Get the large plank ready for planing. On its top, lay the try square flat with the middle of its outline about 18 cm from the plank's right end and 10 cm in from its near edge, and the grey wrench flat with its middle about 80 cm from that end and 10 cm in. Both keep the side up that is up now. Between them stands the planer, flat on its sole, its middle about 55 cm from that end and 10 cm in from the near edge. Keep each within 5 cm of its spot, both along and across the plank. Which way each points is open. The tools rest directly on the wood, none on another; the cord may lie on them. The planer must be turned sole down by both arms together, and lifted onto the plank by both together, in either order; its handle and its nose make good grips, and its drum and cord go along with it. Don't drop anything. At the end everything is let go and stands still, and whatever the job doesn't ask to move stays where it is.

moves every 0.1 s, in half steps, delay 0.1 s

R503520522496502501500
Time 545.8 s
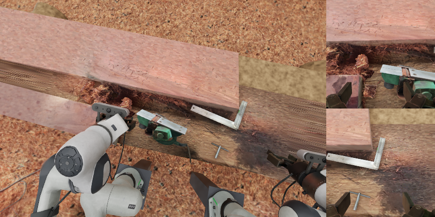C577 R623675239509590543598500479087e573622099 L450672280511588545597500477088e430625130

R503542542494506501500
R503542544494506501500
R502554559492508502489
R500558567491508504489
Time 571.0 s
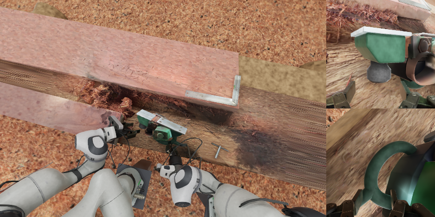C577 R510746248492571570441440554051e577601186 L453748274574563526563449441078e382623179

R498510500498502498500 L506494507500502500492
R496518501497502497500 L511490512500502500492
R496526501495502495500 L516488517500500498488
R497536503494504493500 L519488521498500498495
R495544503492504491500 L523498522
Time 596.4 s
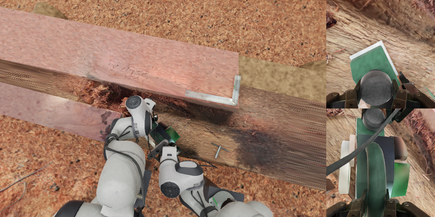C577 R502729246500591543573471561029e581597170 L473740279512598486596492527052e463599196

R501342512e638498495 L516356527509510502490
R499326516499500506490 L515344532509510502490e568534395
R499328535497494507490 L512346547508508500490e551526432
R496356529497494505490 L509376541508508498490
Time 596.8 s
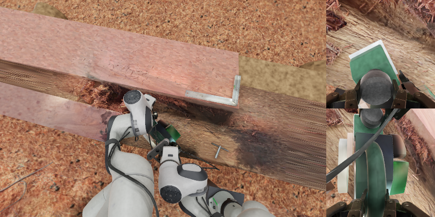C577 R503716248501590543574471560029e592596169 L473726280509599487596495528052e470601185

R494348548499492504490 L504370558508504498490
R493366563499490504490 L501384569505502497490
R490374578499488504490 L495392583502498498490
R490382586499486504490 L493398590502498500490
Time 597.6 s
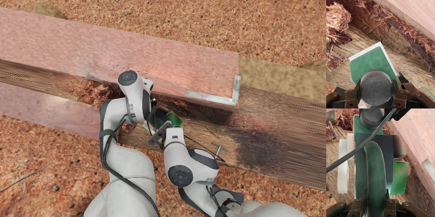C577 R505697266496591542569472567029e598597172 L472708296509599491593494535052e471601188

R482438588500488502490 L490454594499500496490e436484585
R479442594502488502490 L487458601502500498490
R478442599501488504490 L485456603504498499490
R479442611505486503490 L484454614505496497490
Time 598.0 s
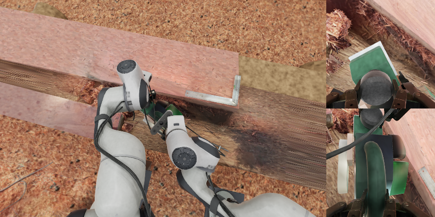C577 R506697277493591540565474571029e593597174 L472708304510599489592495540052e464599199

R478440617504484501490 L483454620505496495490
R478438607506486501490 L485454612505496495490
R477436613508484500490 L486454617506496489490
R476436618508482500490 L485456622505494487490
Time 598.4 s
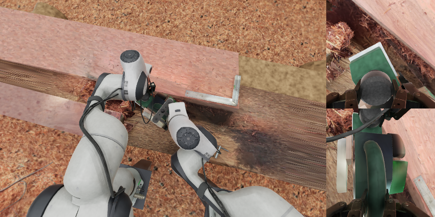C577 R506698289491592538562475575029e580598175 L470708315506599490589499545052e448598211

R475440604506484501490 L487460609505496487490
R480446609506484501490e392534513 L487460613504496491490
R479450611505484503490 L486460616505494495490
R478448605505484503490 L483454610506494499490
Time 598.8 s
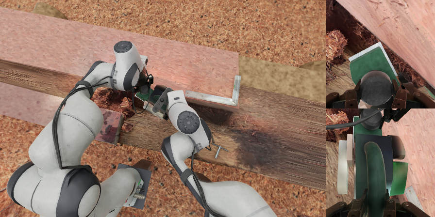C577 R506697301490591539557473578029e565602175 L469709325512599490587494549052e428603223

R479446611503482503490 L482450614504494501490
R477444613501482506490 L480448615504492501490e462558580
R477442611501482506490 L479446613503492503490
R476440618501480506490 L480446617502492502490
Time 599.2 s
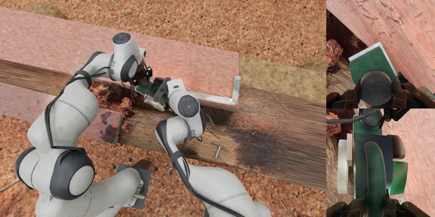C577 R506698315489591539552472580029e554608182 L468710337513599492584493554052e423609233

R476438618502480508490 L480446619502492500490
R474438608502482508490 L480446609504494501490
R474436610502482510490 L481444610504492501490
R474434610502480510490 L479442611504492501490
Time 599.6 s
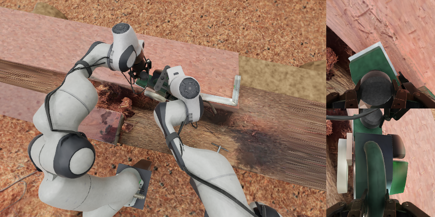C577 R506700329488592538547472584029e549616192 L467712348514599492580493559052e420617243

R474432587502484510490 L479438591505494503490
R474432587502484510490e496554566 L480438590505494503490
R473434585502482510490 L480440590505494503490
R471446584503482512490 L478450587505494503490
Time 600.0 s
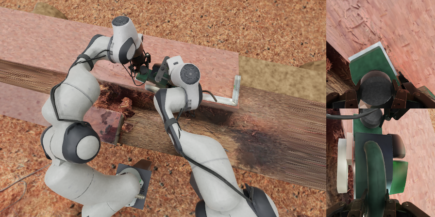C577 R506701340486592537543472586029e547624202 L466713358515599492577494563052e421625251

R473456582504482511490 L480462586507494503490
R473468563504486511490 L482472569507496503490
R474474540502488510490 L485480552506500501490
R472468524503490512490 L486474538506502501490
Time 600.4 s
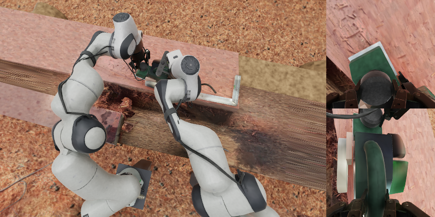C577 R506706349485592536540472587029e546632210 L465718365514599492575494566052e423631257

R473458516503490512490 L486466532506502501490
R474452514505490513490 L488458531509502502490
R478458511503490512490 L492460528509504502490
R480468510503492512490 L492466528509504504490
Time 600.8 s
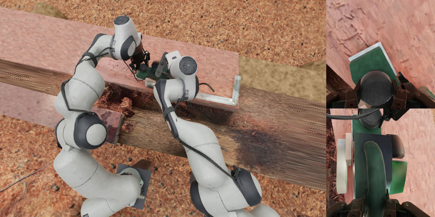C577 R505710350485592536539472588029e545636212 L464723366515598491574495567052e422635259

R480478510503492512490 L492476528509504504490
R481486508503490512490 L494482528509504504490e493510504
R483496508502490510490 L493492526509504504490e493512506
R483506508502490510490 L493500526509504502490
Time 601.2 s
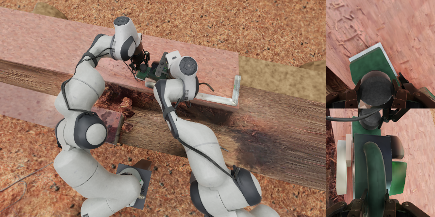C577 R505710351484592536540473588029e545636212 L464724367514599492574495567052e422635259

R483514508502490510490 L493508526508504500490
R483520506502490510490 L493514526508504500490
R483522506502490510490 L493516526508504500490
R483528506504492507490 L493522526508504500490
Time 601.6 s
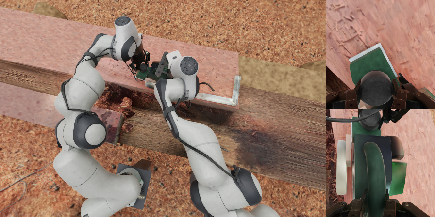C577 R505710351483592536540473588028e545636212 L464724367514599492575495566052e422635259

R483534506504492507490 L493528526508504500490
R483538506504492507490 L493532526508504500490
R483540506502492508490 L495534526506504501490
R483542506502492508490 L495538526506504501490
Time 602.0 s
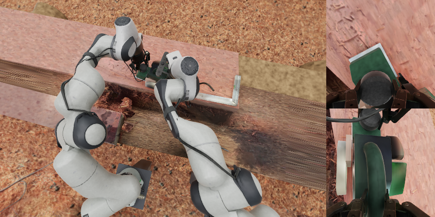C577 R505710351483592536540473588028e545636212 L464724367514599492575495566052e422635259

R483542506502492508490 L495538526506504501490
R483542506501492506490 L495538526506504501490
R483542506501492506490 L495538526506504501490
R483542506501492506490 L495538526506504501490
R483542506501492506490 L495538526506504501490
R483542506501492506490 L495538526506504501490
R483542506501492506490 L495538526506504501490
R483542506501492506490 L495538526506504501490
R483542506501492506490 L495538526506504501490
R483542506501492506490 L495538526506504501490
R483542506501492506490 L495538526506504501490
R483542506501492506490 L495538526506504501490
R483542506501492506490 L495538526506504501490
R500500500500500500490 L500500500500500500490
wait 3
R500500500500500500531 L500500500500500500526
R500498498500500500531 L500498500500500500527
R506472489500500500531 L500496500500500500526
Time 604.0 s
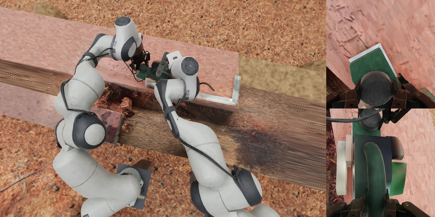C577 R505710351483592537540473588036e545635212 L464724366514599492575495566056e421635259

R509442478500500500524 L498492502500500500522
R512432479500500502511 L499484504500500500508
R525404454 L493448508
R541380434495500503500 L488416511
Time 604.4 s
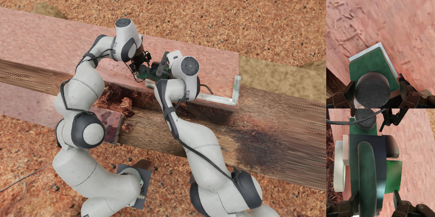C577 R507707351485591538540471587059e545633210 L464725366514599492574495567078e420636259

R561386423493500504500 L489390504502502502500
R569408412487498505500 L491376496
R572440407485498505500 L497370486501506504500
R552470419485496505500 L498392482501506504500
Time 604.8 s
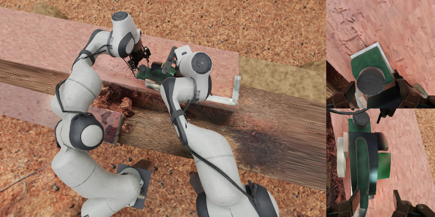C577 R517692346487591539541469586059e549624204 L464715367515599493574493567078e421634258

R553486423486494503500 L515404466501510504494
R557494424486492503500e531450452 L530416451500514502494
R566494425486492501500e533450452 L543420435500516500494
R553494431486492503500 L536432437498516502500
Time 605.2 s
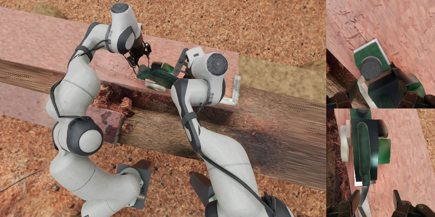C577 R528689340488592537542471586059e553617198 L467704366513599495576493564072e422629255

R550492430487492505500 L536440429501516504495
R554492427487492505500 L539444422501518504495e500438445
R563490423487492505500 L547448416502520502495e501436438
R548492428487492507500 L536456429502516502500
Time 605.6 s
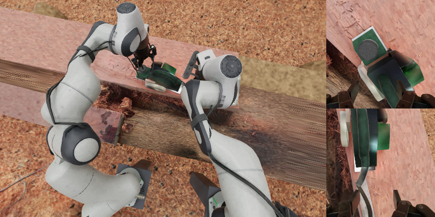C577 R540688336490593534542473586059e556613195 L474698358513599495580493559068e422624250

R548492428487492507500 L536460431503516503500
R550492428487492507500 L540462428503516503500
R558492426487492505500 L549460424505518503500
R543494432487490507500e543468464 L539464434505516503500
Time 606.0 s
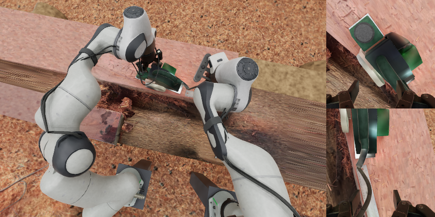C577 R552687331492594532543474587059e562608191 L482693349512599496584492553067e422618245

R545494431485490507500e545468464 L536468431505516505491
R546496431485490505500 L538472428505516505491
R554496429487490505500 L545474423505518503491
R540498436487490507500 L535480435503516503500e523458444
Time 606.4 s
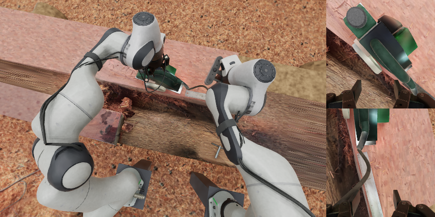C577 R565686325494596529543477587059e567604187 L491689339512599498588491546058e423612238

R541498434488490509500 L535486433503516505500e523460446
R545498431488490509500 L539490432503518505500
R552498429487490507500 L548494426505518503500
R535500435488490509500e567478469 L536498439503516503500
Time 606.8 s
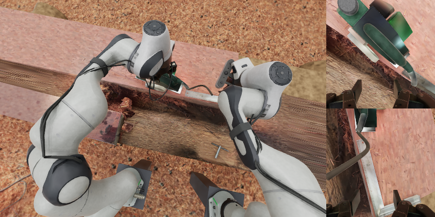C577 R575685320496596527543478588059e573602184 L498687332511599499591491540058e424609233

R533500436486492511500e573480468 L536504437503516505495
R538500437486490509500 L538510437503516505495
R547502435485490507500 L546514431503518505495
R533502444488492509500 L534514441503514505500
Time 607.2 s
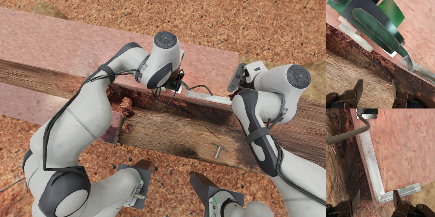C577 R587684315497597524542480588059e581599181 L506687323510599501594490532054e426606228

R533502442488494513500 L534520441503514505500
R534502440486494513500 L536524441503514505500
R542502438486494513500 L543528435501516506500
R529500447489494515500e610504468 L533528446501512506500
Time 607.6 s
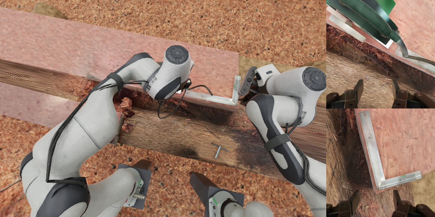C577 R599683308499598520541483589059e594598177 L515689313510599504597490523053e427603224

R538498447490496512500e599506466 L535532445501512506500
R542496446490496510500 L536536447501510506500
R549496442490496508500 L541542442503512505500
R534494450490496508500 L531538452501508506500
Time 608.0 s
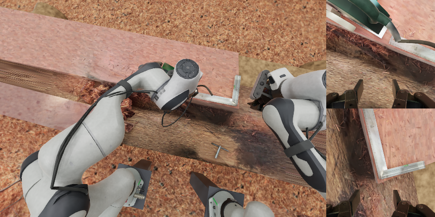C577 R611683303498599517542486590059e604598174 L523693304510599504598489515053e428602222

R536492449491494508500 L533542452504508507500
R540492446491494506500 L533544454504510509500
R551490444491492504500 L538550449506510509500
R536490449491490506500 L532544458504508509500
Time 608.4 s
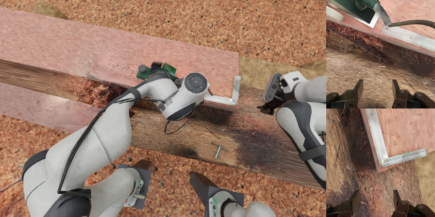C577 R621683298498599514544488589059e610599171 L530697295511599505599489509053e430602221

R540490450491490506500 L534546458504508509500
R544486450491490506500 L538548457506510509500
R554484446491490504500e547510470 L543554454506512509500e569486471
R543482454491490504500 L533548462506508509500e565486470
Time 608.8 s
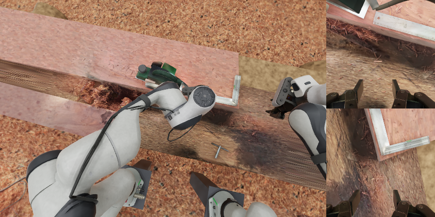C577 R632683293499599511544491589059e614600168 L537702287511599507599489502053e434601220

R546480455493490506500 L535550462506508509500
R552480454493490506500 L537552461504508509500
R563480450491490504500 L545554453504508507500
R548482457491492504500 L535548464504508507500
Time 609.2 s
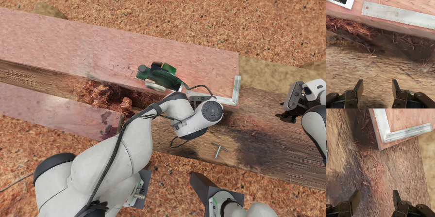C577 R641683288500600509544492589059e617600166 L543707281510599509599490497053e440600218

R550482457491492504500 L536546466504508507500
R552482456491492504500 L536546468506510507500
R561480452491490504500 L541548465506512507500
R548482459493490506500 L534538476508510507500e560500477
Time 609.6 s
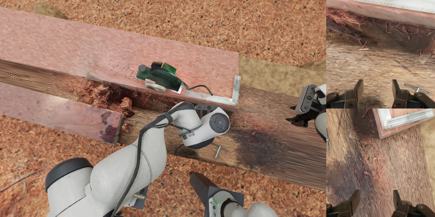C577 R652682283501600505545495589059e618601165 L550715272509599508599491491053e448599214

R550482458493490506500 L539532471510510506500
R552484456493490506500 L544532466509512504500
R561484452491492504500 L549536461507512503500e511526569
R543484462493492506500 L542532468500508500500e501528580
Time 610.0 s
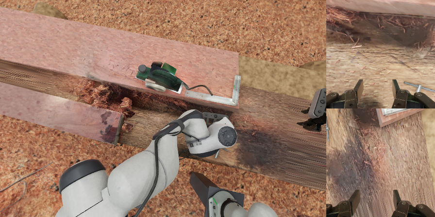C577 R664681278502600503545496589059e620601165 L556720266507599514599496484053e455600214

R515486474493490508500 L547540461496508499500
R489488488495490507500 L551546462494510499500
R476492495495488507500 L559550459496510501500e524550601
R474492495495490507500 L551538469496508501500e518548592
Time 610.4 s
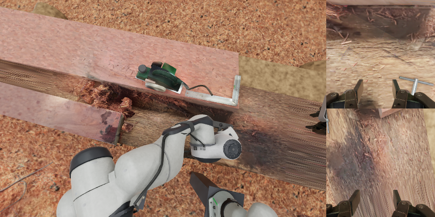C577 R671680275503600502546497589059e621602164 L562726258507598516597496477053e456603222

R474494495495490507500 L554538466496508501500
R478492494495490507500 L553540470497508505500
R481494496497492507500 L558546465499510506500e512642679
R487494499499494506500 L551540469495506505500
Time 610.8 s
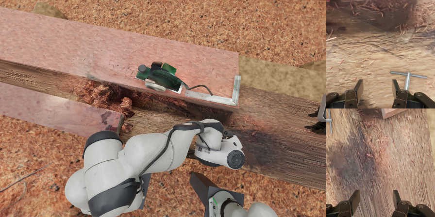C577 R669680274502600500544499590059e621602165 L568731251509598519595497470053e458610235

R492498500501496504500 L557548459491506504500
R496498499 L545554464489508504500
L541552471491504506500e509818674
L542558458485506497500e511812639
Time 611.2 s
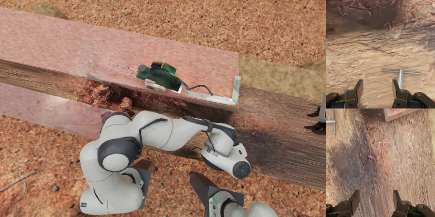C577 R668679274500600500541500591059e623603164 L575733246511597523593499464053e458630255

L531556463481502498500e512752594
L515558466478500503500
R503500497 L501550475483500508500
R503502495 L492530490494502510500
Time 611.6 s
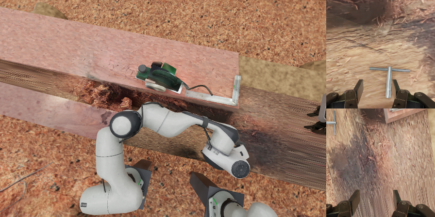C577 R667679275499600500541500591059e624603164 L581739241517598515593490464053e458661270

R503502497 L487514499503504512500
R502502498 L484508501507504513500
L487510499506506511500
L493512497504504509500
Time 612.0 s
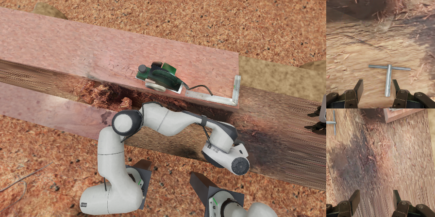C577 R667679274499600500541500591059e623603164 L580739241515598515593491465053e458666271

L496510499501504506500
L498510502
L498508502
L498504498
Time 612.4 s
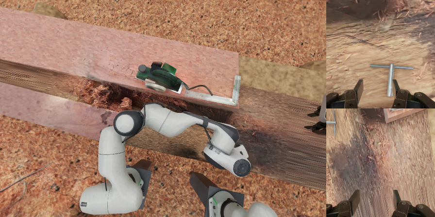C577 R667679274499600500541500591059e623603164 L580740241512598516593494463053e459666270

L499502494
L501498494
L501498494
L501498494
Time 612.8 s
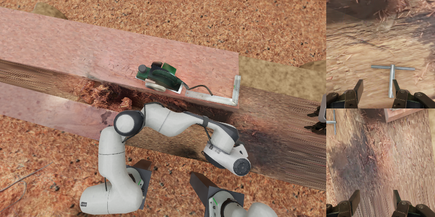C577 R667679274500600500541500591059e623603164 L580741242512598516593495463053e460666270

L501498494
L501498496
hold
hold
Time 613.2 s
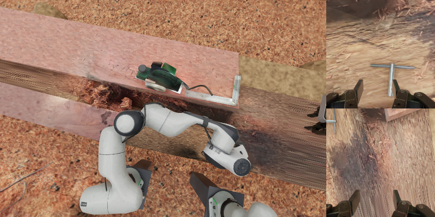C577 R667679274500600499541500591059e622602164 L580741241512598515593495463053e460666270

hold
hold
hold
hold
